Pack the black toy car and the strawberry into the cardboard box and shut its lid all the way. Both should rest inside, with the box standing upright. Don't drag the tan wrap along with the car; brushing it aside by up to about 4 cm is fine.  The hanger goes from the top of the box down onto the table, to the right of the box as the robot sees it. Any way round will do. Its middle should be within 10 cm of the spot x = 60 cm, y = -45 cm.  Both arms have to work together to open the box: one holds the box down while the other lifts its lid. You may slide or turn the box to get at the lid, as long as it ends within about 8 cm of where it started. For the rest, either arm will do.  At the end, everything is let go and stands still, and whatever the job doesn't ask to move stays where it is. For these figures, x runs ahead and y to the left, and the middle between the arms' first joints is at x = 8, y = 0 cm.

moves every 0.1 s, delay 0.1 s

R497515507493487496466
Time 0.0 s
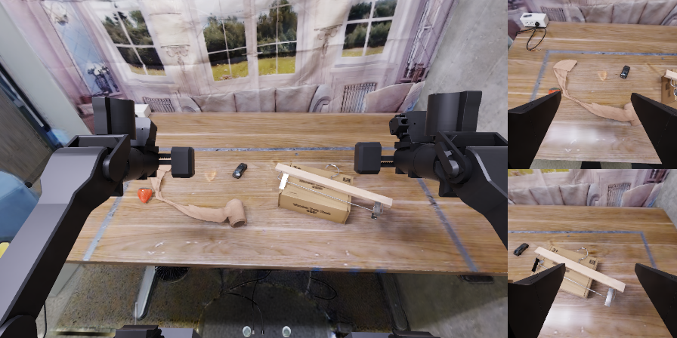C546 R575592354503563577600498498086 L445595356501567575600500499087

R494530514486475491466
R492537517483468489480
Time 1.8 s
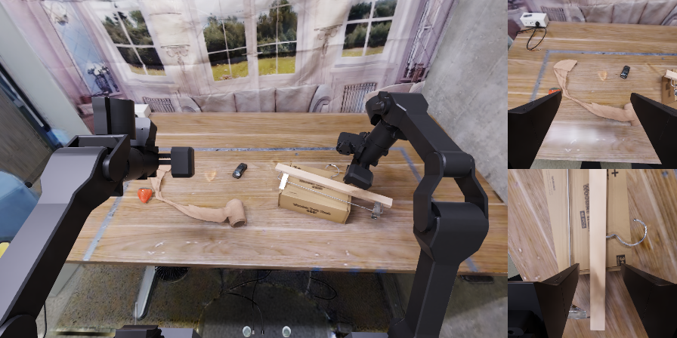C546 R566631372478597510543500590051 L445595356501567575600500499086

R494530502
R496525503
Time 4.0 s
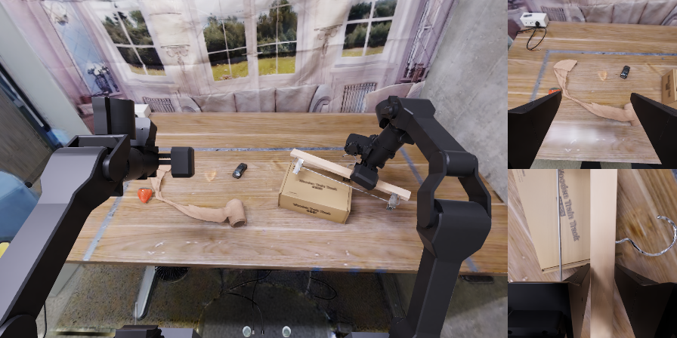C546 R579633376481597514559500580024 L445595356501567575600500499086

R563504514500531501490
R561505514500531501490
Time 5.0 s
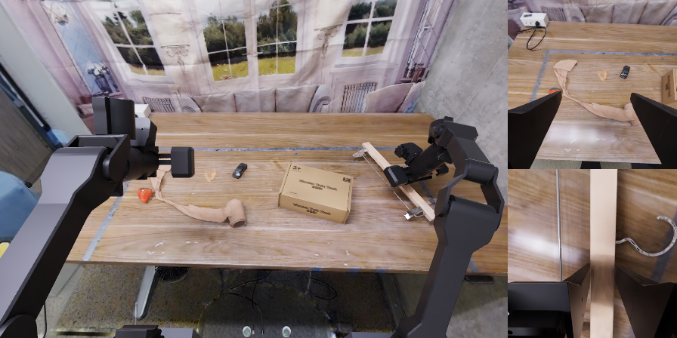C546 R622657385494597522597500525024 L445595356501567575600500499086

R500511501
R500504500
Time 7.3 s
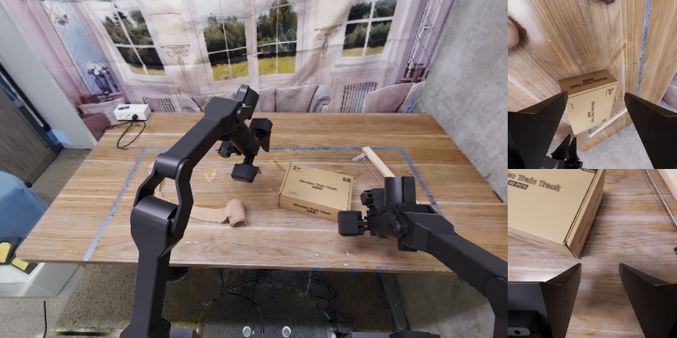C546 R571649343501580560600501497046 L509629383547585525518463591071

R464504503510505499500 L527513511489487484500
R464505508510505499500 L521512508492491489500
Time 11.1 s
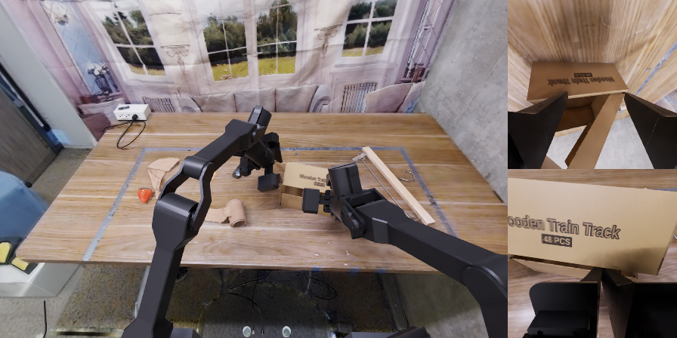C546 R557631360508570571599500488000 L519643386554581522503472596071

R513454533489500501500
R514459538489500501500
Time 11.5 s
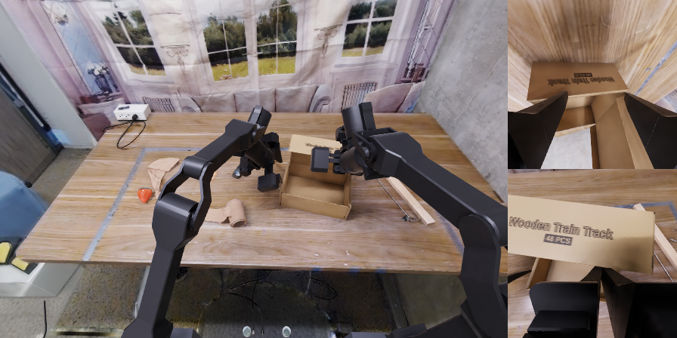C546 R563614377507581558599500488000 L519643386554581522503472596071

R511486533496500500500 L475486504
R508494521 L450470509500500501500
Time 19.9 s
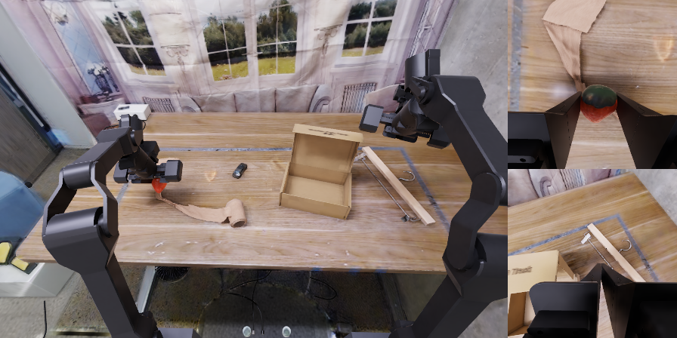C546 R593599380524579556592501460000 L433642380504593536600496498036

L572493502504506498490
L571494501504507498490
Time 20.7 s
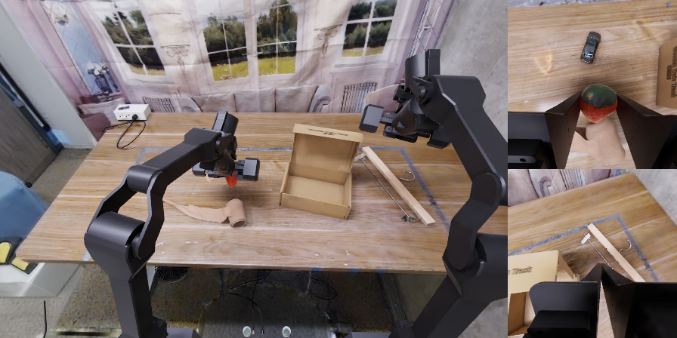C546 R593599380524579556592501460000 L492636381516588545598493480036

L572492501504507498490
L568494499504506499490
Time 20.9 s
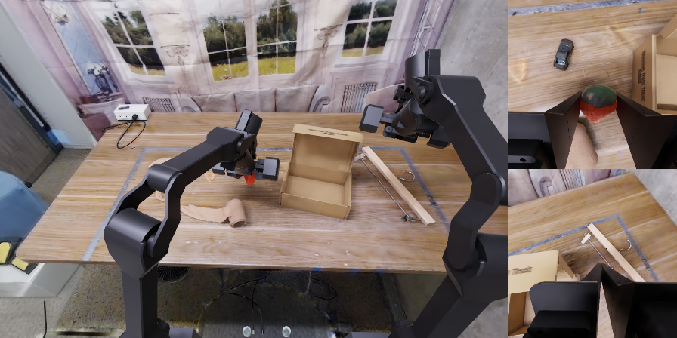C546 R593599380524579556592501460000 L503635382518587546597493475036

L565494497504505499490
L563496495503505499490
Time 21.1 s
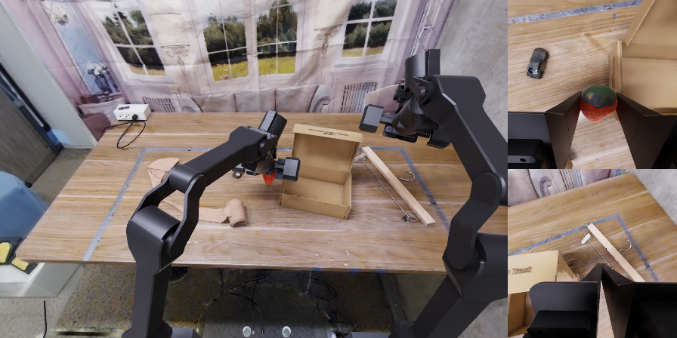C546 R593599380524579556592501460000 L519634381521585548595493471036

L562497493503504498490
L561499492503504498490
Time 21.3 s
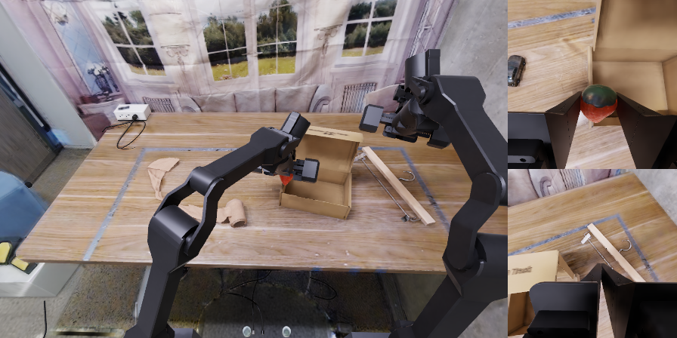C546 R593599380524579556592501460000 L529634380523584549595493468036

L560501492503504499490
L546514497502503500490
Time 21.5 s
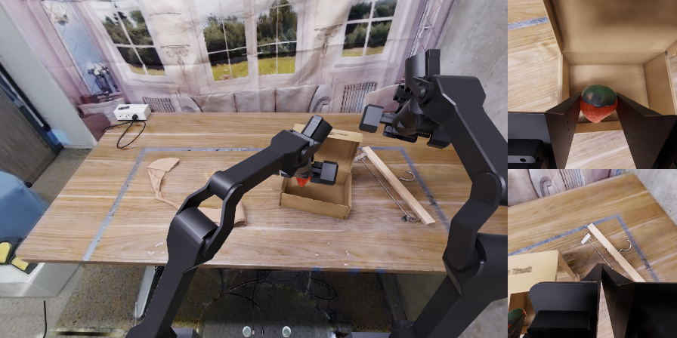C546 R593599380524579556592501460000 L544635378525583550593493465036

L532526502
L519537506
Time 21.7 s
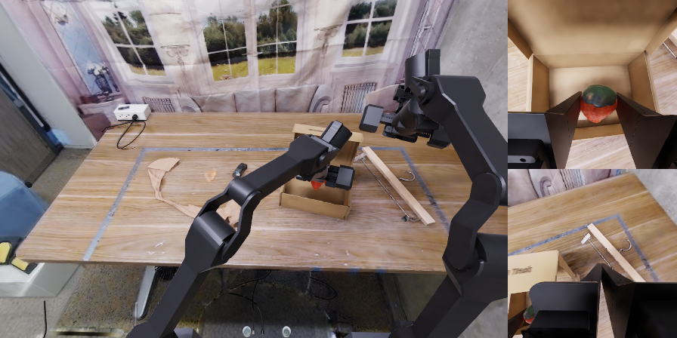C546 R593599380524579556592501460000 L549641379525583550593493464036

L514540507
L509532506
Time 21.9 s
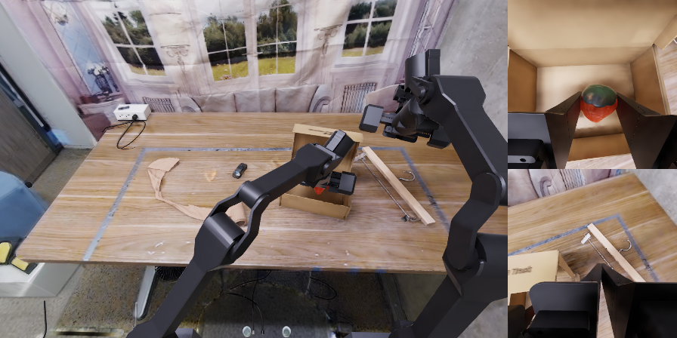C546 R593599380524579556592501460000 L551649380525583550593493464036

L506523505
L503511503
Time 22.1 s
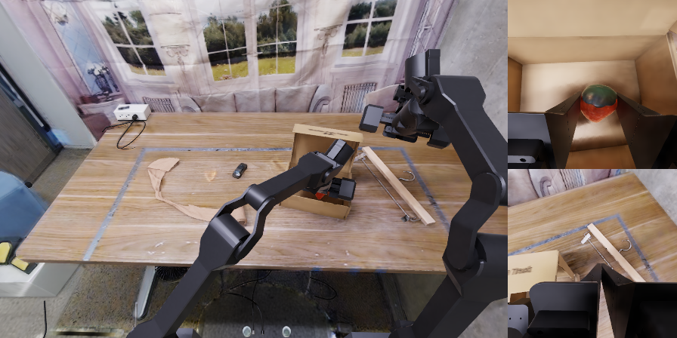C546 R593599380524579556592501460000 L552652380525583550593493464036

L501503501
hold
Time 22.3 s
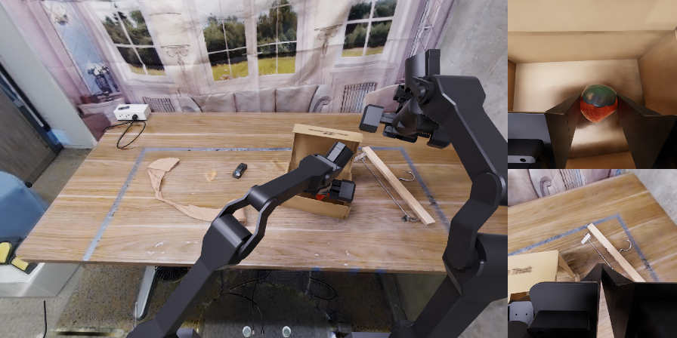C546 R593599380524579556592501460000 L552653380525583550593493464036

hold
hold
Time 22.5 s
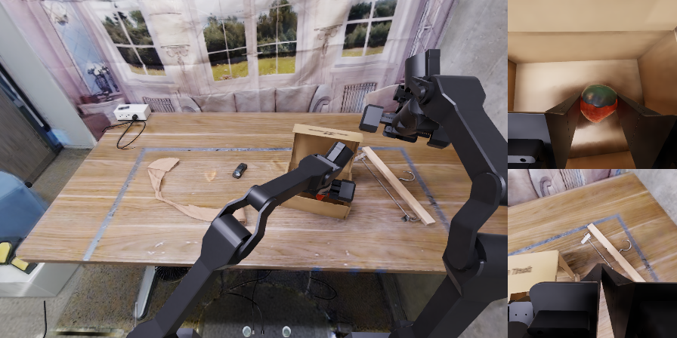C546 R593599380524579556592501460000 L552653380525583550593493464036

hold
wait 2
L500500500500501499527
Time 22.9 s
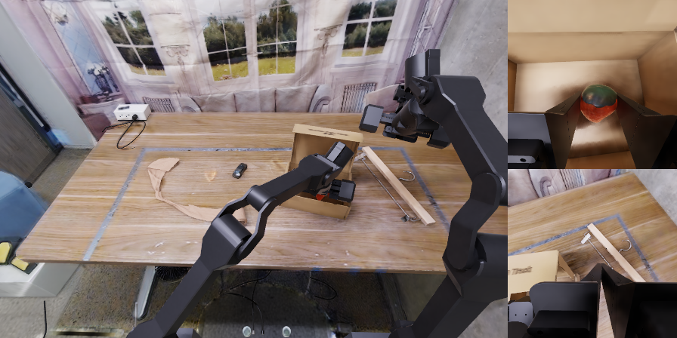C546 R593599380524579556592501460000 L552653380525583550593493464038

L500500500500501499527
L500500500500500500521
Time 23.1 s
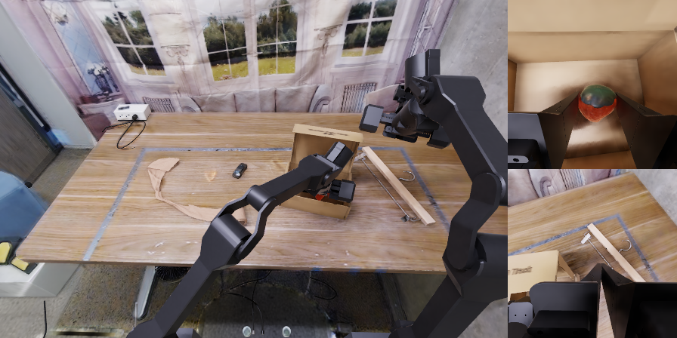C546 R593599380524579556592501460000 L552653381526583550593493464063

hold
L494481497
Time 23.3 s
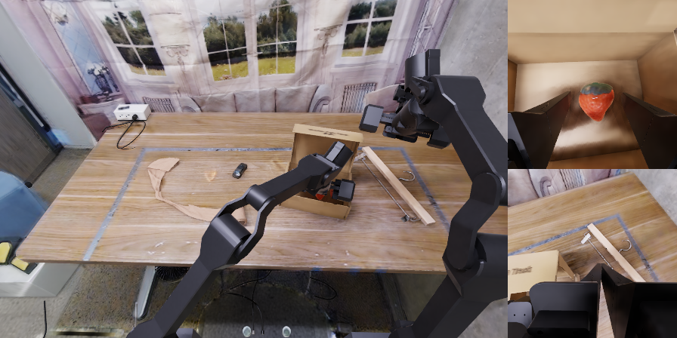C546 R593599380524579556592501460000 L552653381525583550593493464063

L490462493
L480455493
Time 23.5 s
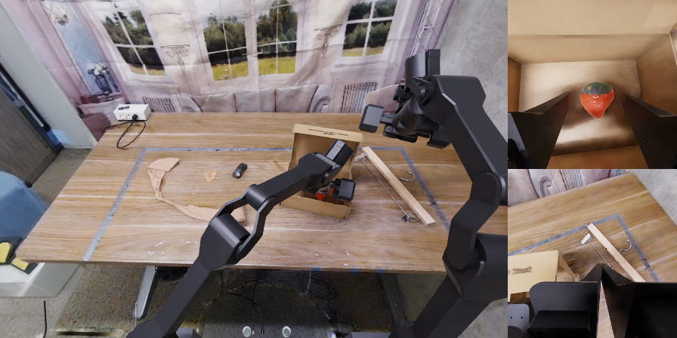C546 R593599380524579556592501460000 L549644379525583550593493465063

L473458497
L454476507499501502500
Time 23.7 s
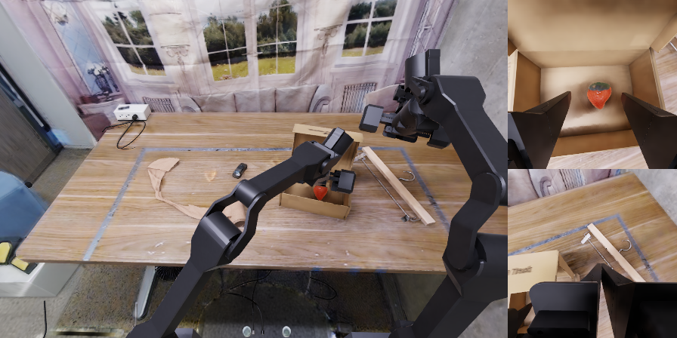C546 R593599380524579556592501460000 L543636379525583550593493464063

L440491516498502503500
L433502521498503504500
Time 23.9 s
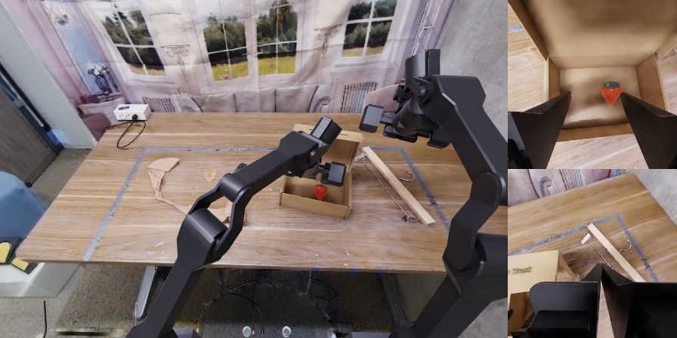C546 R593599380524579556592501460000 L533635382524584549593494464063

L435504521498503503500
L436507522498503503500
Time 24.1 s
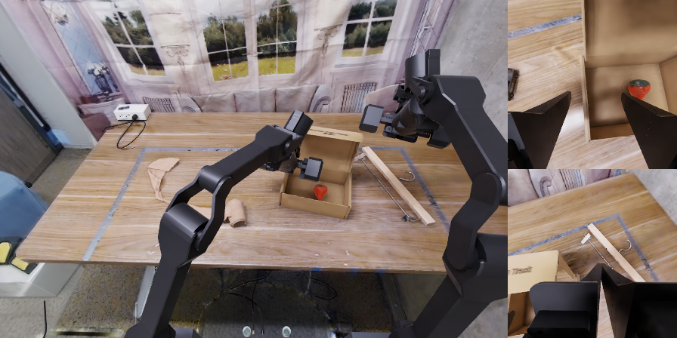C546 R593599380524579556592501460000 L520635386524585547592495462063

L437510523497503503500
L437514524497503504500
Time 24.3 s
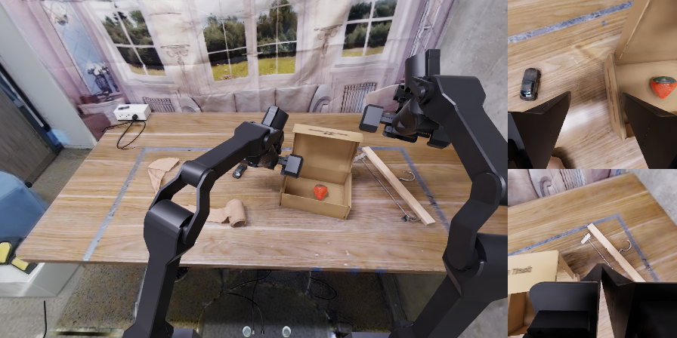C546 R593599380524579556592501460000 L507637391523586545592496460063

L437516524497504505500
L442517523497503504500
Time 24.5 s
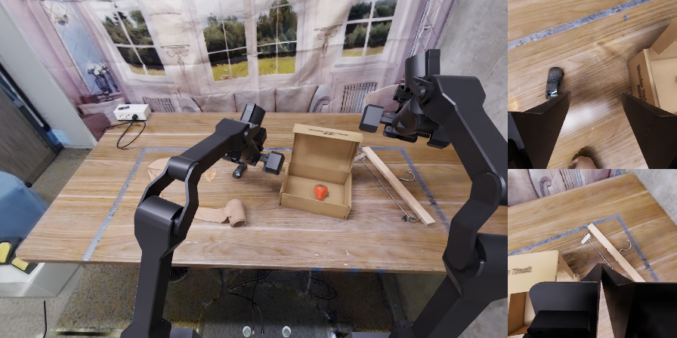C546 R593599380524579556592501460000 L495640395522588543591498458063

L447515521498502503500
L470508512
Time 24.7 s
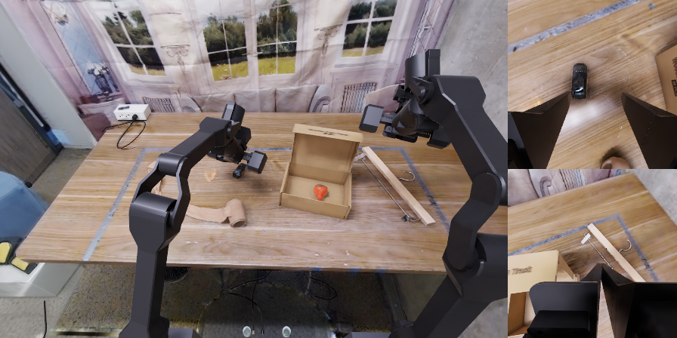C546 R593599380524579556592501460000 L484643400521589541590499457063

L491502504
L502500499
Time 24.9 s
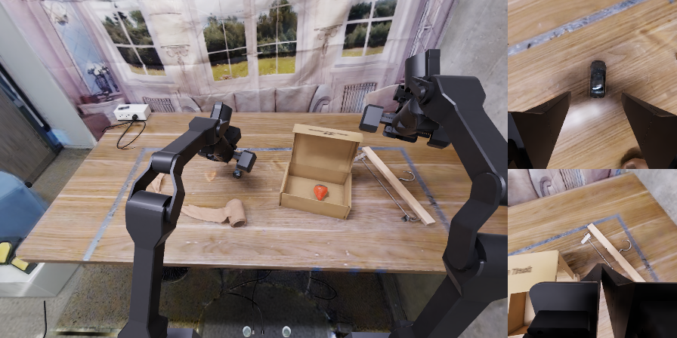C546 R593599380524579556592501460000 L481644401521589541590499456063

hold
hold
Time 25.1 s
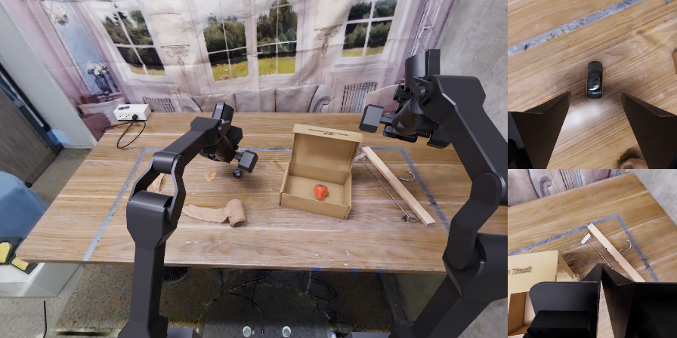C546 R593599380524579556592501460000 L481644400521589540590499456063

hold
hold
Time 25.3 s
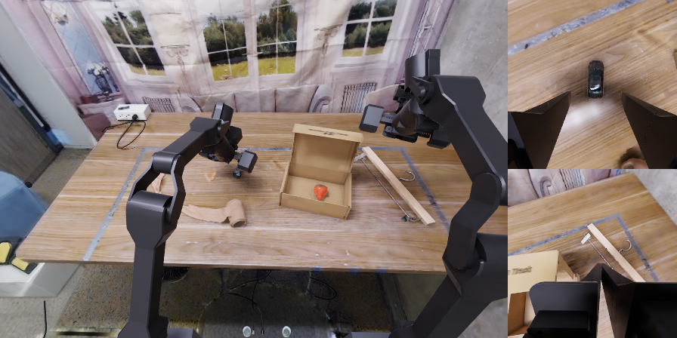C546 R593599380524579556592501460000 L481644401521589541590499456063

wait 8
L503513506
L507526512
L509532514
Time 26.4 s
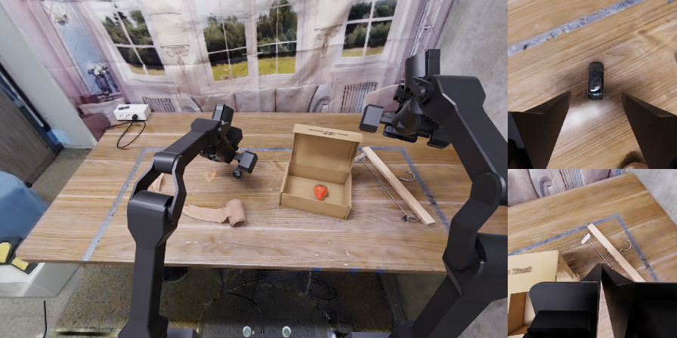C546 R593599380524579556592501460000 L482649403521589541590499456063

L507529514
L505520511
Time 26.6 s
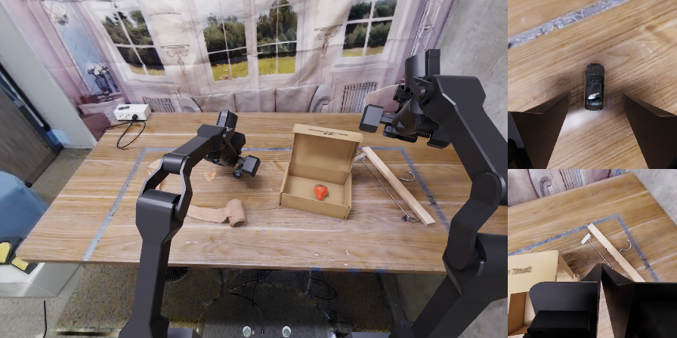C546 R593599380524579556592501460000 L484656405521589540590499456063

L503514507
L502506504
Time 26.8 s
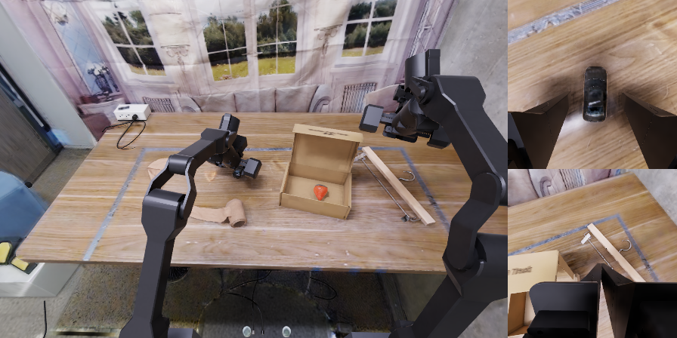C546 R593599380524579556592501460000 L485658407521589540590499456063

L501502501
hold
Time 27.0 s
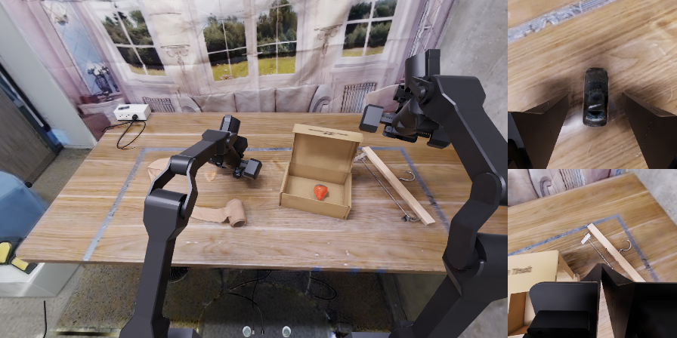C546 R593599380524579556592501460000 L485658407521589540590499456063

hold
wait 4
L500500500500500500460
